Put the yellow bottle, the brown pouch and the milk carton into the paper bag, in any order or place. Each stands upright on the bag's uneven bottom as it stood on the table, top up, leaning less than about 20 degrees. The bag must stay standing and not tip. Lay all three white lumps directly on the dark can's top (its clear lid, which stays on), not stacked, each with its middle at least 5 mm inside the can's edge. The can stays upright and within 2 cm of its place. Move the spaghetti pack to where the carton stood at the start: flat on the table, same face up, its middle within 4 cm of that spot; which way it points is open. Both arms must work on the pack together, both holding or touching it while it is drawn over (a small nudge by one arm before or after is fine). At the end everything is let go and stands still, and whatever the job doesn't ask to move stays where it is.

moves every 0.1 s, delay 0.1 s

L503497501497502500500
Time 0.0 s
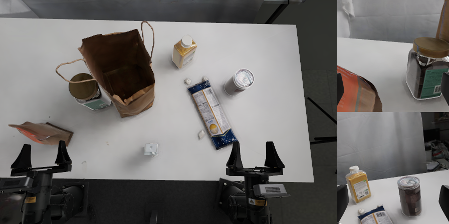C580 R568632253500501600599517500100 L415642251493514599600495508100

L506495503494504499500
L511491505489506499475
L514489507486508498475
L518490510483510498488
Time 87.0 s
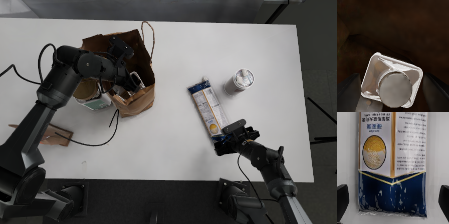C580 R564678258487596527591501540099 L478647306537591519573485434063

L501487502503500498500
L501487502503500498500
L501487502503500498500
L501487502503500498500
L501487502503500498500
L501488502503500498500
L501488501503500498500
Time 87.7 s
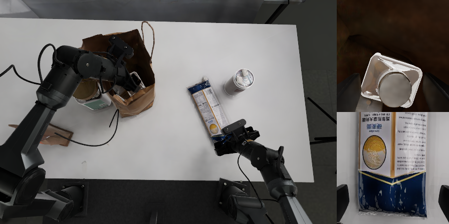C580 R564678258487596527591501540099 L478646306537591520573485434063

L501489501503500498500
L501491501
L501492501
L501493501
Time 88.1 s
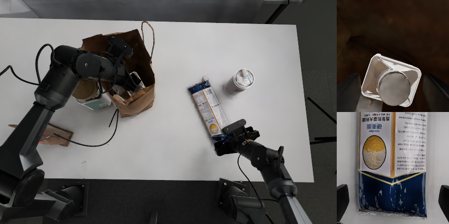C580 R564678258487596527591501540099 L478645306537591521573485434063

L501493501
L501493501
L501493501
L501494501
L501493501
L501495501
L501496501
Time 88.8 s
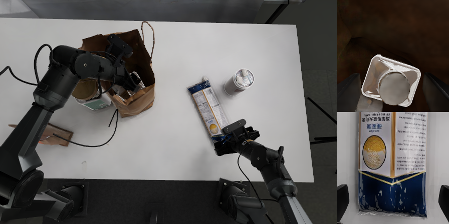C580 R564678258487596527591501540099 L478645306537590521573485434063

L501496501
L501496501
L501496501
L501496501
L505489504502496499500
L510483507503493499500
L512473506505488498500
L512469504505485499500
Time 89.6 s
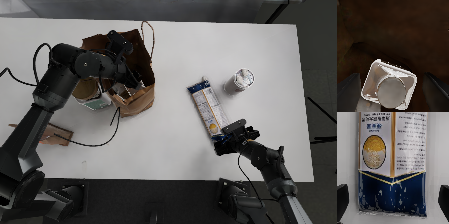C580 R564678258487596527591501540099 L481639308538589527577487438063

L507464496505482498500
L503459489506479497500
L497460479505477497500
L494463474504476496500
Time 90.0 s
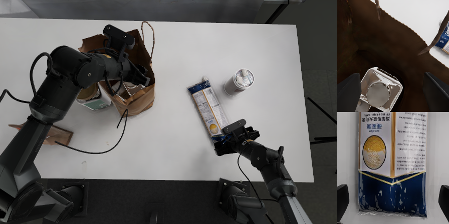C580 R564678258487596527591501540099 L483628306534585539587488452063

L487474469502477496500
L482483466500479497500
L475491467499481498500
L472496468499482498500
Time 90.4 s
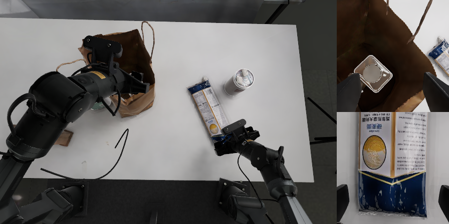C580 R564678258487596527591501540099 L480617294527581551595484475063

L467502471498482498507
L464506473498482499507
L461509477498482499500
L459512479497482500500
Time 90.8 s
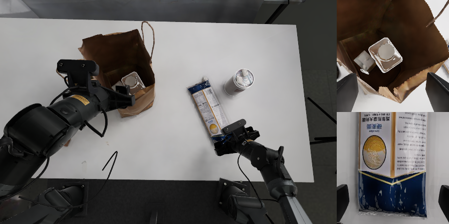C580 R564678258487596527591501540099 L471617285521581555598480491069

L470510487498488500500
L468511490498487501500
L463513491498485501500
L461514492498484501500
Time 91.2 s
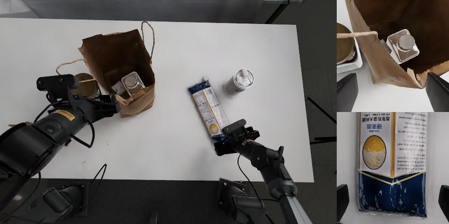C580 R564678258487596527591501540099 L460619279514582556597479508069

L458514492498483501500
L456515492498483501500
L457515492498483502500
L457515492498482502500
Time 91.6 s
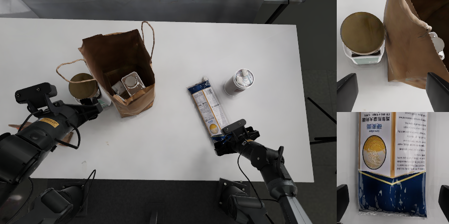C580 R564678258487596527591501540099 L447623276504583556594478526069

L456516492498481502500
L458515492498482502500
L457515491498482502500
L456515490498481502500
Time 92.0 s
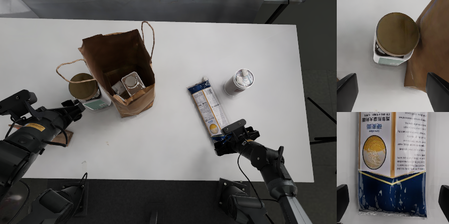C580 R564678258487596527591501540099 L436627274495583555589479541069

L461514491498483502500
L461514490498482502500
L459515489497481503500
L464513490498483503500
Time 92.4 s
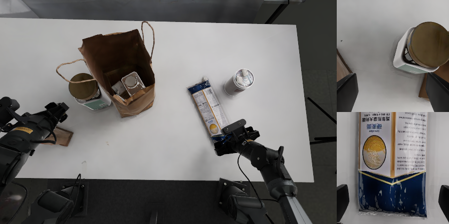C580 R564678258487596527591501540099 L424631270484584552579480558069

L463513488498482503500
L460514486498480503500
L466512488498483502500
L468511487497484502500
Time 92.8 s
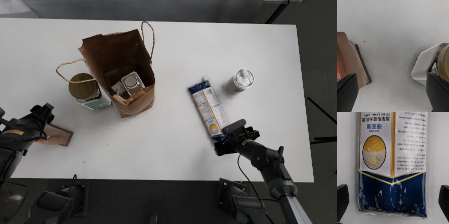C580 R564678258487596527591501540099 L411635266472584546565482574069

L470511487497484502500
L471511487497485502500
L479508490498489502500
L482507492498491503500
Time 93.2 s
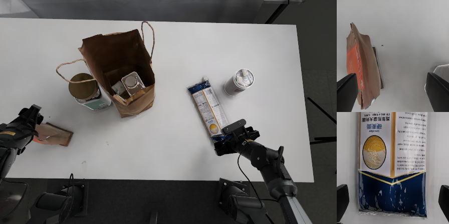C580 R564678258487596527591501540099 L404638263465585539553483583069

L483506492498491503500
L483507492498491502500
L484507492498492502500
L487506493498494502500
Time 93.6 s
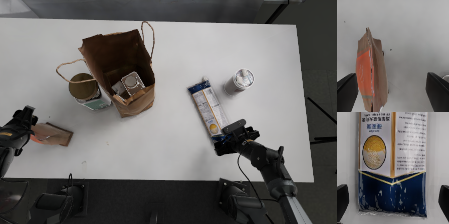C580 R564678258487596527591501540099 L400639261461585536546484587069

L488505494498495502500
L488505495499495502500
L488505495499494502500
L489505496499495502500
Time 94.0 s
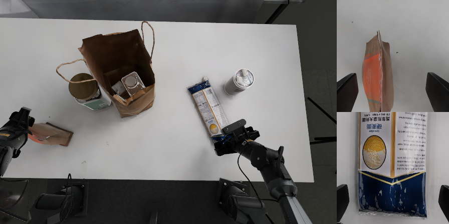C580 R564678258487596527591501540099 L398640260459585534542485589069

L492504497499496502500
L494503498498498501500
L496503498
L496503498
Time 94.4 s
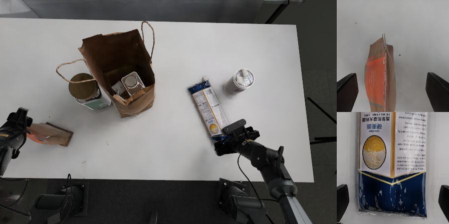C580 R564678258487596527591501540099 L396640259458585533540484590069

L497503499
L497503499
L497503499
L498503499
L498503499
L498503499
L498503499
L498502499
L498503499
L497503499
L497503499
L498503499
L498503499
L498503499
L498503499
L498503499
L498503499
L498503499
L498503499
L498502499
L498502499
L498507499497498502500
L497512500496497502500
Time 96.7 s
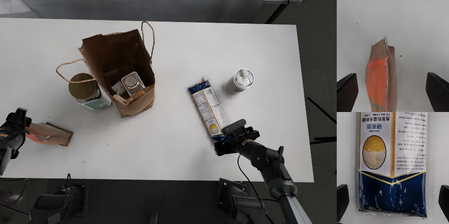C580 R564678258487596527591501540099 L396641259458585532539485591069

L495518499494495503500
L495521499492495504500
L495521500492495504500
L495519500493496504500
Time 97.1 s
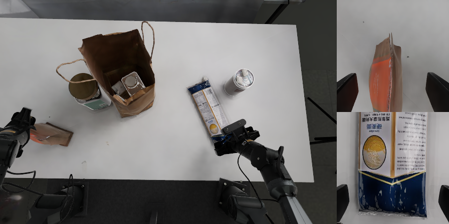C580 R564678258487596527591501540099 L395647259454585524535493593069

L496517499494496503500
L496515500495497503500
L497509500497498502500
L499505500
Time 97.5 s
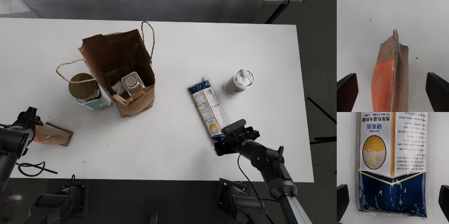C580 R564678258487596527591501540099 L393651259451585517532499595069

L499502500500500501460
L499502500499500501460
L499502500499500501460
L499501500499500501465
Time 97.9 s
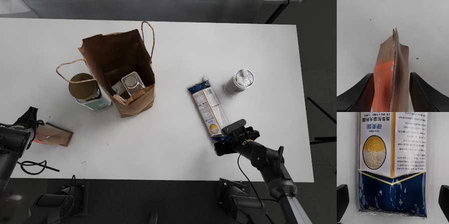C580 R564678258487596527591501540099 L393651259451585517532499595022

L499501500499500501478
L499501499499500501493
L499502499499499501495
L499502499499499501495
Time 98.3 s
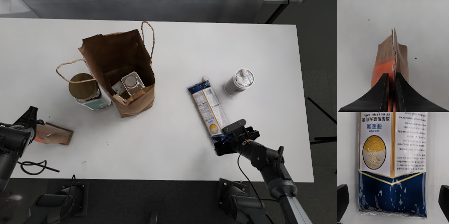C580 R564678258487596527591501540099 L394651260451585518532498595005

L499502498499499501495
L497490500502501501495
L496477502506503500495
L496464503510506499495
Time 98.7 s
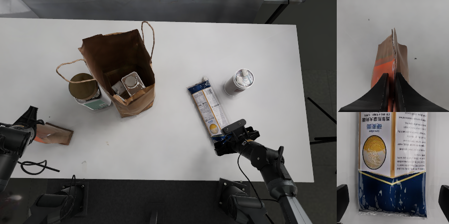C580 R564678258487596527591501540099 L394650259451585519533497594005

L498453504513509498495
L503447504514513499495
L506445503514516500495
L510447502513518502495
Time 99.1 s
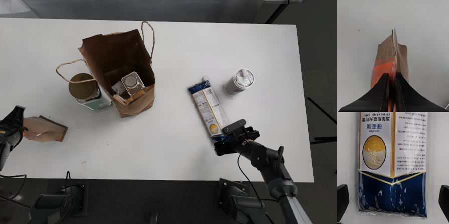C580 R564678258487596527591501540099 L394636261457583537544484588005

L512449501512520504495
L515454501510521506495
L517457502509522507495
L519460503509522507496
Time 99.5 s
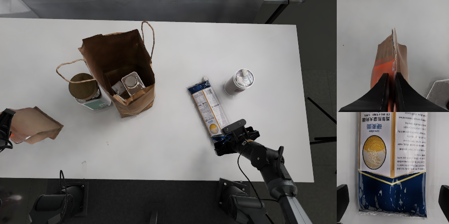C580 R564678258487596527591501540099 L398623261463576553564479574005

L520461503509522507496
L522461502509522507496
L523461502510522508496
L523461501510522508496
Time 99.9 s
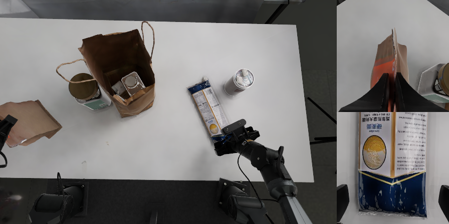C580 R564678258487596527591501540099 L404614263472571565582481555005

L522461500510522508496
L522460499511522508496
L524460499511522508496
L525460498512522508496
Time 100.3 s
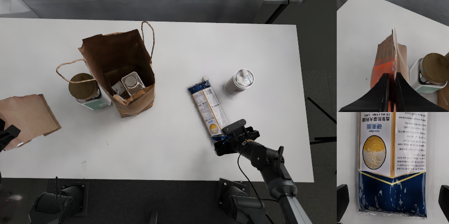C580 R564678258487596527591501540099 L411605263484564575594487532005

L524459497512522508496
L522458495513521508496
L522458493513521508496
L523458491513521507496
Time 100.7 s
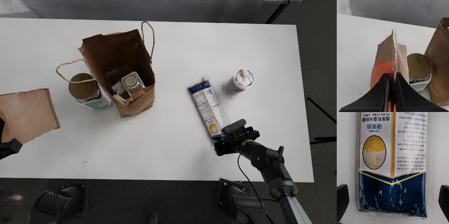C580 R564678258487596527591501540099 L418597263495558581599494511005

L522458490513521507496
L520459487514521508496
L518459485514520508496
L517458485514520508496
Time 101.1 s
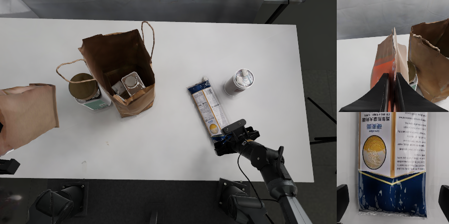C580 R564678258487596527591501540099 L426587260512549586599505484005

L518457485515520507496
L522456490515520507496
L524456495515520507496
L531453504516519507496
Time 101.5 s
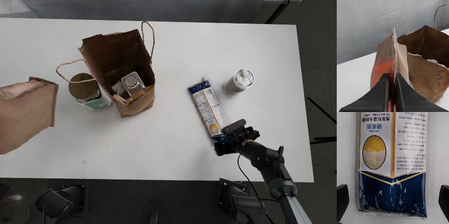C580 R564678258487596527591501540099 L432576256526541587592518464005

L537454513515518507496
L539459520514516507496
L540461520514514506496
L534464518513511504496
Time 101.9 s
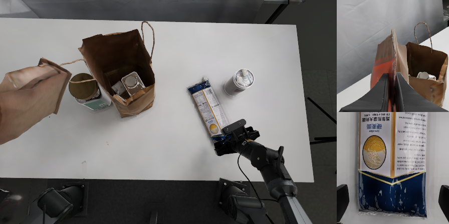C580 R564678258487596527591501540099 L445567262539537584580531449005

L532466520513509504496
L532467522513509504496
L523472515511507502496
L523477515511507502496
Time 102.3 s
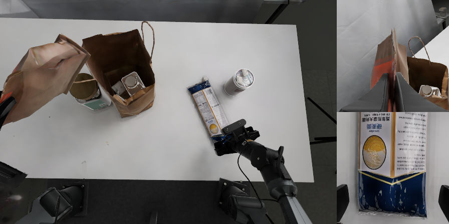C580 R564678258487596527591501540099 L455562269543535583572541445005

L525481518510506503496
L526484524511506504496
L528489528511505506496
L526496531510504508496
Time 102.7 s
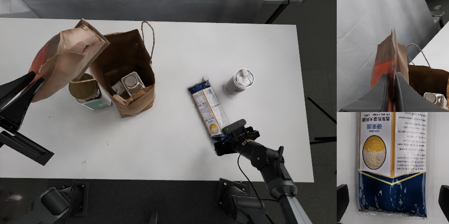C580 R564678258487596527591501540099 L463564277545536582565549442005

L523501531509504508496
L517500528509503508496
L514502529509503508496
L513506529508503509496
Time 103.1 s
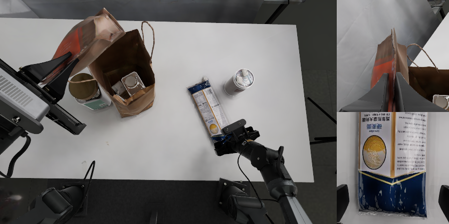C580 R564678258487596527591501540099 L470570287543540581556558442005

L511504525507503508496
L511508524507503509496
L511510524507503510496
L512512522506504511496
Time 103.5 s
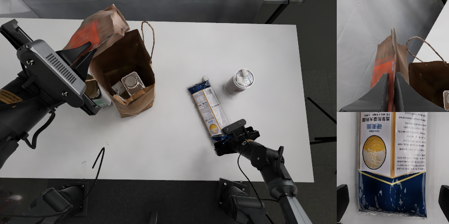C580 R564678258487596527591501540099 L473577295540544580548565441005

L512514519505504512496
L512514510502505511496
L511512503500506509496
L512510497498507506496
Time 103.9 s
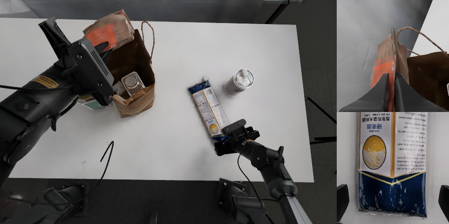C580 R564678258487596527591501540099 L477589300535553577534570437005

L512509494497507504496
L510502495498506501496
L507501498498505499496
L504500502499505499496
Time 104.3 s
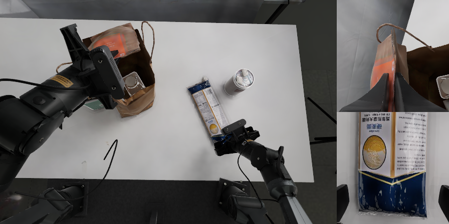C580 R564678258487596527591501540099 L480594299536560571527567431005

L502498504499505499496
L501495504500504499496
L501493503501503498496
L501491502502502497496
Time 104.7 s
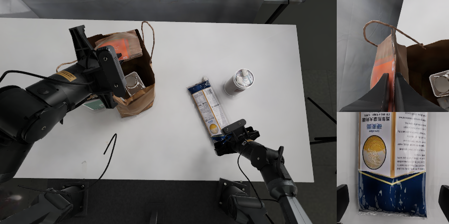C580 R564678258487596527591501540099 L480599300538565566522563425005

L502491502502502497496
L502493503502502497496
L502494503501502498496
L502493503502501498496
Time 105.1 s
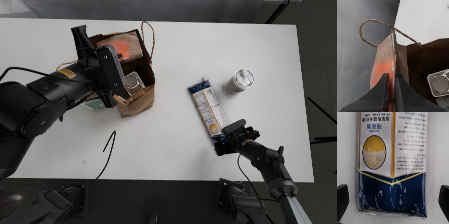C580 R564678258487596527591501540099 L480601301539566564521561424005

L502490502503501498496
L501487501504501497496
L501486501504501497496
L501486501504501497496
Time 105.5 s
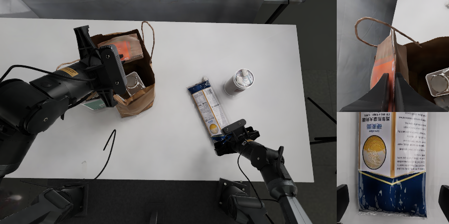C580 R564678258487596527591501540099 L480602301539567563520561423005

L501486501504500497496
L501486501504500497496
L501486501504500497496
L501486501504501497496
L501486501504501497496
L501486501504500497496
L502486500504500497496
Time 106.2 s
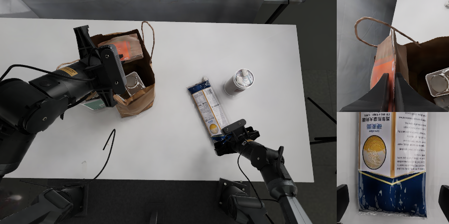C580 R564678258487596527591501540099 L480602301539567563521560423005

L502486501504500497496
L502486500504501497496
L502486500504501497496
L501486501504500497496
L502486501504500497496
L501486501504500497496
L501486501504500497496
L502486500504501497496
L502486500504501497496
L501486501504500497496
L501486501504500497496
L502486501504500497496
L502486501504500497496
L501492497502499499496
L501499494499498501496
L505511496497497502496
L507521501495497503496
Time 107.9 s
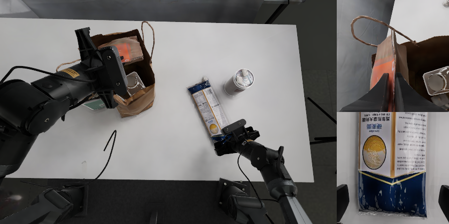C580 R564678258487596527591501540099 L480604300537570561521558421005

L503525509494497503496
L498525514493498503496
L491522517492497503496
L488519518492496502496
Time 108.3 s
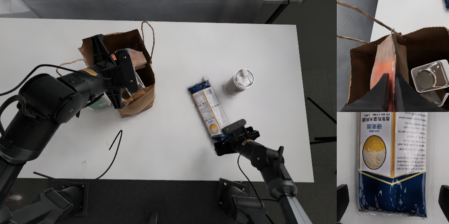C580 R564678258487596527591501540099 L480617303530579554520550416005

L492517515492496501496
L496518513492497500496
L498516512493495498496
L498514511493492496496
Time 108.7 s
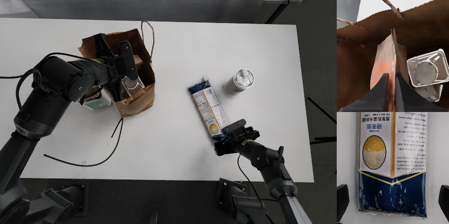C580 R564678258487596527591501540099 L477627307525586545523540411005

L498511509492489493496
L497510508491486492496
L497511508491487492496
L498513508492489493496
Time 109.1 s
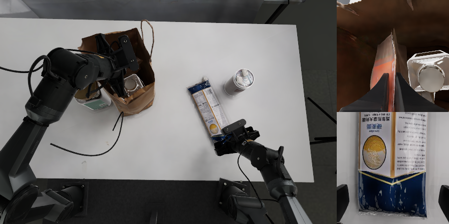C580 R564678258487596527591501540099 L475634311524589539536530412005

L500506505495493495496
L501505504496495495496
L501504504496497496496
L501504505496497496496
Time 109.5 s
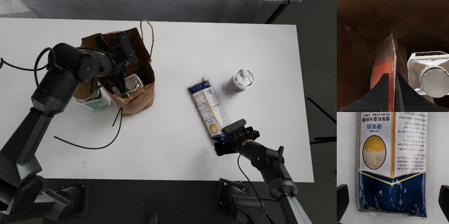C580 R564678258487596527591501540099 L474639312524590535542523412005

L502504504497498496496
L501502503498498497496
L501500502498499497496
L501500503498499497496
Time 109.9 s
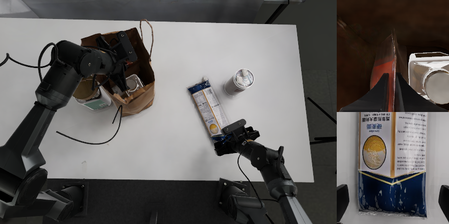C580 R564678258487596527591501540099 L473642314524591532544519412005

L501500503499500497496
L501498502
L502495501
L502493501
